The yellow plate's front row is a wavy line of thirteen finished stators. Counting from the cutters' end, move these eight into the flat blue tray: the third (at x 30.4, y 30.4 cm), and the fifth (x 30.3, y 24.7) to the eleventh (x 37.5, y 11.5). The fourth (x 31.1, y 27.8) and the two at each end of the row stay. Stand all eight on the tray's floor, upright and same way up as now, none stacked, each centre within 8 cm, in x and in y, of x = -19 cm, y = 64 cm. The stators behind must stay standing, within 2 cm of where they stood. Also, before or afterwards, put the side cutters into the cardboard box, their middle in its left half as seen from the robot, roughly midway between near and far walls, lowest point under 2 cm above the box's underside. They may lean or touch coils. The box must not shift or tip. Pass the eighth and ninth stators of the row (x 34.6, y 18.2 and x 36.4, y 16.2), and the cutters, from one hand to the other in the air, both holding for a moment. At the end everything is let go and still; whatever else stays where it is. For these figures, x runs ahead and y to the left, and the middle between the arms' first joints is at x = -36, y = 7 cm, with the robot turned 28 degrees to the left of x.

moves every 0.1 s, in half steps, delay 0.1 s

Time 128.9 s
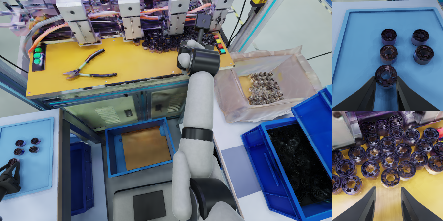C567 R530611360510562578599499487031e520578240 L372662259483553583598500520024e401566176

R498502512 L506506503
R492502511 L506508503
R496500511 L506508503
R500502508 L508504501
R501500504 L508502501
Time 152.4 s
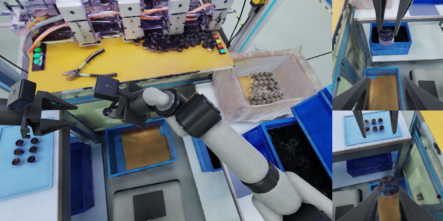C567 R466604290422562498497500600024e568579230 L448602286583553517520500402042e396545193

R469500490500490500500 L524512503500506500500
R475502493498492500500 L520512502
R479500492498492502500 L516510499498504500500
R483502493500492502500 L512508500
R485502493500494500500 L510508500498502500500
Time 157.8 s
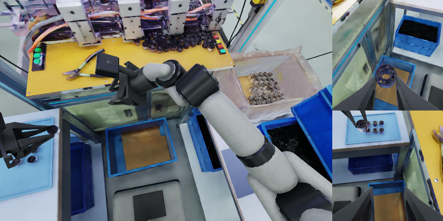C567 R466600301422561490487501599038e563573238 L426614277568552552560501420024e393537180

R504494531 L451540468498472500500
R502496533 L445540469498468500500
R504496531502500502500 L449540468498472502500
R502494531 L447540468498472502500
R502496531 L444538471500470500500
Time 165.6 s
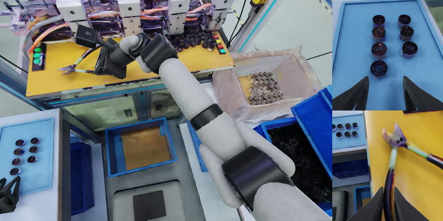C567 R450604324423563495493499600013e538565250 L378656246490556583599499513041e397555171

R514494482500506500490 L499432516497512507500
R512494480500508500490 L519438520493514507500
R509488475500508500490 L530434524493518505500
R507494483 L512446521497512506500
R509490485500504502490 L514450523497510506500
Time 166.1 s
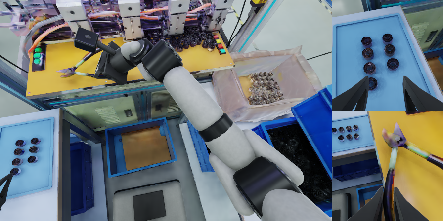C567 R453602319423564500500500600013e544569247 L382641250498559581600503500041e393539172

R510490480500506502490 L534452525493514503500
R509490475502508502490 L542442535493516503500
R506496481 L519450530497510506500
R506498481500506500490 L521452528497512506500
R510498478498508500490 L532452526493514505500
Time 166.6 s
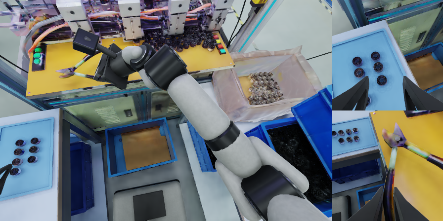C567 R454599315423563505505499600013e548573244 L390630257506563577599505489041e393529173

R509492473500508502490 L540442534493518503500
R508496481 L525450531497512504500
R508496481500504500490 L523454529497512504500
R508494477500506500490 L535452529495514503500
R506492471500508502490 L543438539495518503500
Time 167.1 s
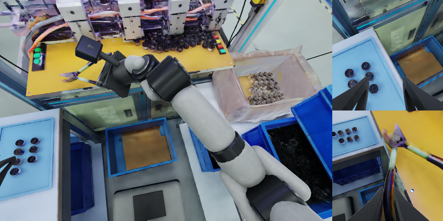C567 R457599310423563509512500599013e552576240 L398621262513568572597505477041e393522173

R504496478 L526448534499514504500
R506498479500504500490 L525454527497512504500
R508498477500506500490 L534452527493514503500
R507494473500508500490 L546440535493518503500
R506496481 L528446534499512504500
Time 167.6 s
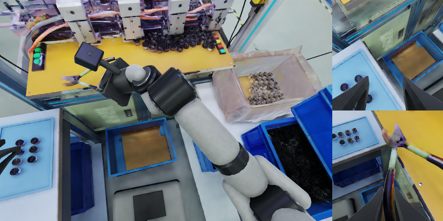C567 R459598305424563515519500598013e554579237 L406610269520573565593506464041e394517174

R506496479500504502490 L533454529498512502500
R508494477500506502490 L541456528494516501500
R508492471500508502490 L550444538496518501500
R506498481 L536448535500514502500
R506498481500504500490 L538454528498512500500
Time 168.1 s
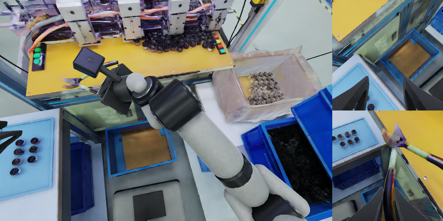C567 R460596300425563519525500597013e556582233 L414599277526576560588507453041e394515175

R508498477500506500490 L541454528494516501500
R507490473502508500490 L550440538496518501500
R504496478 L538450534500514502500
R504496478500504500490 L541464530498514502500
R508496477500508500490 L549468534493518503500
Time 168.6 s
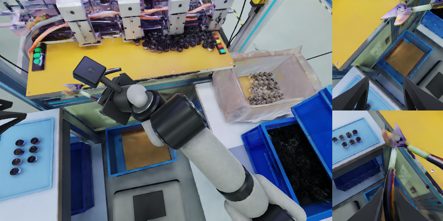C567 R462596295426563523530501595013e556585229 L423589283531579552581506442041e393518180

R509492475502508500490 L558456546494522501500
R506496481e510502492 L542462537498514502500
R503498493 L546482537498514502500
L554502539493518503500
R498494500 L568504548494520501500
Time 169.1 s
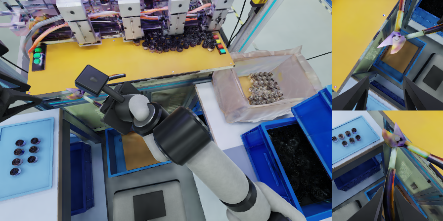C567 R464596291428564526534501594013e558587226 L433583292536583542572504431041e395525190

R498494500 L555498533496516499500
R500494502 L549506534498514502500
R498494500 L548522536495514503500
R498496500 L560530540494516501500
Re509492508 L552518528496514499500
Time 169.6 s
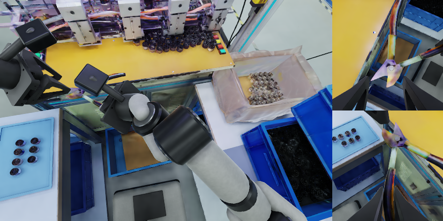C567 R464596291428564527534500594013e558587227 L445588301539586533563501422041e400533204

Re511490508 L534516523500506500500
L527522517500504500500
L520530514
L522524510
L519516510502504500500
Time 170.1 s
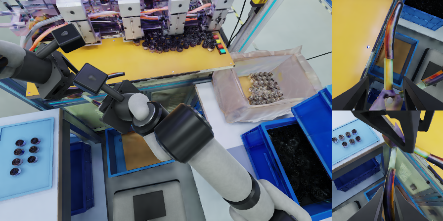C567 R464595291427563527534500594013e559586228 L451593306541586530559500420041e405537212

L515518507
L511518504
L509514504
Re511490508 L509514504
Re511488508 L509514504
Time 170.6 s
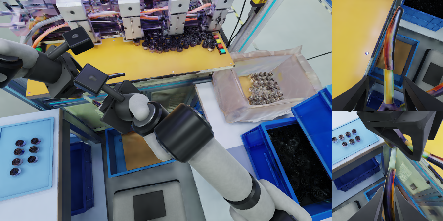C567 R464595291427563526534500594013e559586228 L454595308541586530558501419041e406539214

L510514502
L506512501500502502500
L504508503
hold
hold
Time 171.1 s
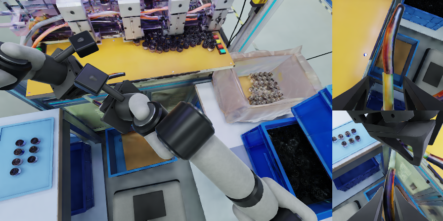C567 R464595291428564527534500594013e560584229 L455598308540587529558500419041e407540215

hold
hold
hold
hold
hold
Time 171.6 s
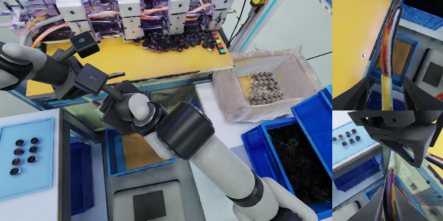C567 R464595291427563527534500594013e560584229 L455598308541587529558500418041e407540215

hold
L500500500500500500460
L500500500500500498460
L500498500500500500474
L498498500500500500488
L498498500500500500489
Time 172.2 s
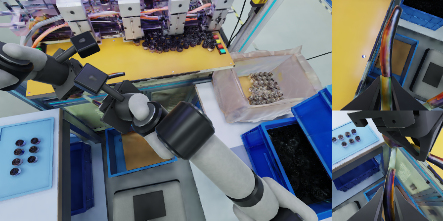C567 R464595291427563527534500594013e560584229 L456598308541586529557500418012e407540215

L498500500500500500489
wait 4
R500500498498502500525
R500500498500502500525
R502502500500502500522
hold
hold
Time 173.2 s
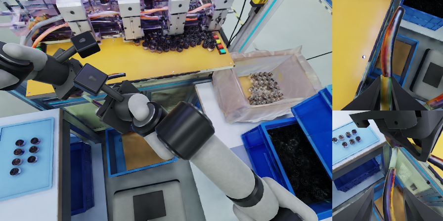C567 R464595291427563527534500594036e561584229 L456598308541586529557500418012e407540215

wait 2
R506502501500496502500
R510502500502490502500
R519506496501482504500
R524510492501478506500
R526510493501478506500
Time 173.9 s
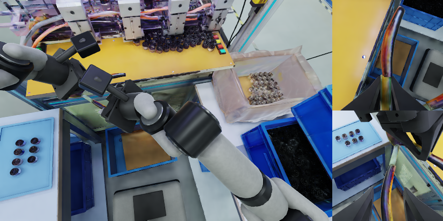C567 R466595291424561522527499596036e565583228 L456598308541586529557500418012e407540215

R522510492499482504500e543474498
R518512491498484502500e536474501
R515512497498490500500
R512504500500492502500
R511502496499490504500
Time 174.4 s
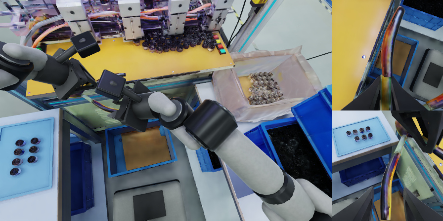C567 R469596290420558513515499599036e573578227 L456598308541586529557500418012e407540215

R515506497500490502500
R515510495498488502500
R511508496498490502500e520480504
R508506500e515484505
R506504501
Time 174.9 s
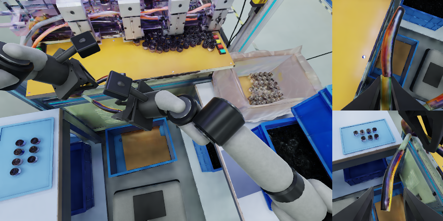C567 R472597289418556507508500600036e576576227 L456598308541586529557500418012e407540215

hold
hold
hold
hold
hold
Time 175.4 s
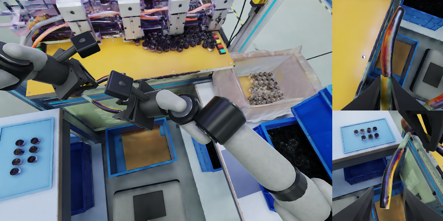C567 R472597289418556506507499600036e577575228 L456598308541586529557500418012e407540215

hold
hold
hold
R500500500500500500463
R500500500500500500463
R500500500500500500477
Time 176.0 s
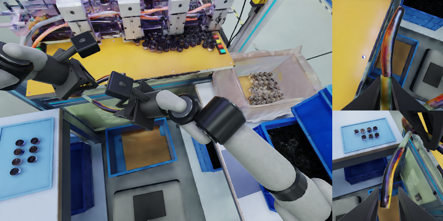C567 R472597289418556506507500600018e577575228 L456598309541586529557501418012e407540215

R502498502502500500488
R502498502502500500488
R500500500500500500488
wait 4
L500500500498500500520
L500500500498500500520
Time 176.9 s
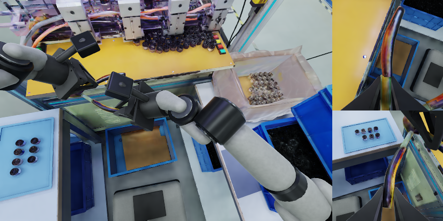C567 R472597289418556506507500600013e577575227 L456598309541586529557501418013e407540215

L500502498500498500517
hold
hold
hold
hold
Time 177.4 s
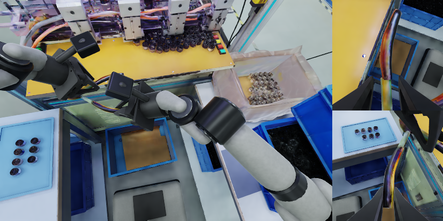C567 R472598289418556506507500600013e577575227 L455598308541587529558500418030e407540215

L494488499
L489478494
R510500502500502500490 L487456491
R520500502500506500490 L483438493
R541496508500512498490 L493426503502498498500
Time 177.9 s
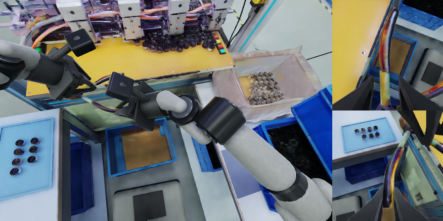C567 R473597289418557506508500600013e578575227 L454594307541587529558500419030e406538214

R555494512499516496490e537478487 L504432509505496497500
R565494523497518493490e541470489 L516464513505494495500
R570494530498518491490 L523490519507492495500
R571484536501520494490 L526504523509488496500
R543492518501512496490 L522510512503494494500
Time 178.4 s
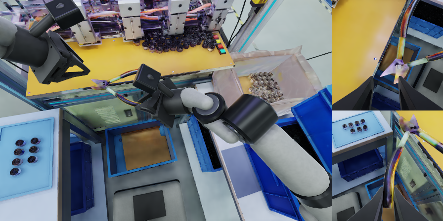C567 R487595295421560517521501598013e585571224 L455582311540584537563503423030e406535214

R541494518499512496490 L523516508503494494500
R552494524497516495490e523474496 L525512517505492495500
R570486538499522494490e529466495 L530518522505490493500
R548490527501514494490 L524514511503494494500
R546490527501514494490 L518514514505492495500
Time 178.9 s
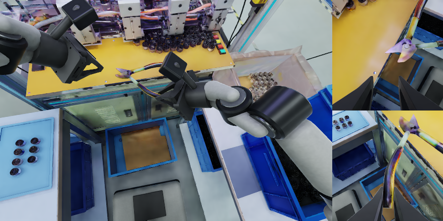C567 R500593301426562526534501594013e590566222 L461585315541580543568504427030e409542217

R554490527497516495490 L521516520507490495500
R572486540499522494490 L530520522505490493500
R548490527501514496490 L524516511503494494500
R545496523499514496490e515474499 L516514513503492494500
R556494525497516495490e516470499 L519512520505490493500
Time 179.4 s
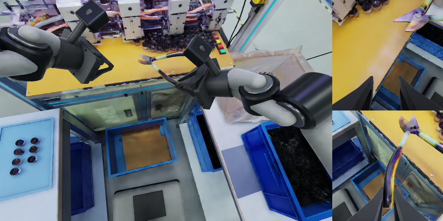C567 R512590307432565534545501589012e593563221 L465587319540577550574505433030e413549219

R576490539498522491490 L530518522507490493500
R551488530501514494490 L522516512505494495500
R545496519497514495490 L522514514505492495500
R559496521495518495490 L520512522507490495500
R578494529497522493490 L530516524507490493500
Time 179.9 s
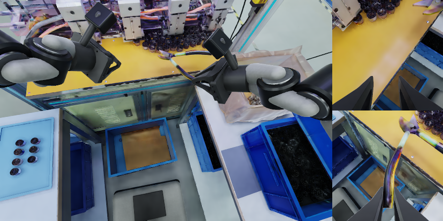C567 R525590313439569540557502582012e595560220 L470590323539572557579505439030e417556221

R551498520499514496490 L520514514505494495500
R549504511497514495490 L517514516505492495500
R563506512493520495490 L518512522507488495500
R582504520493524493490e511486494 L528516524507488493500
R555504512497516495490e509486496 L522512514505494495500
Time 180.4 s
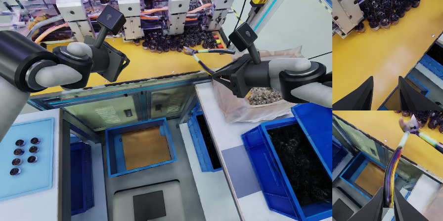C567 R540590317449573546569503572012e597559219 L475593328537568564584505446030e423562223

R551502510497514495490 L517512516505492495500
R563508510495518495490 L518512522507490495500
R583510516493524493490 L528518524507488493500
R555506510495516495490 L520514514505492495500
R548504507495514495490 L520512514505494495500
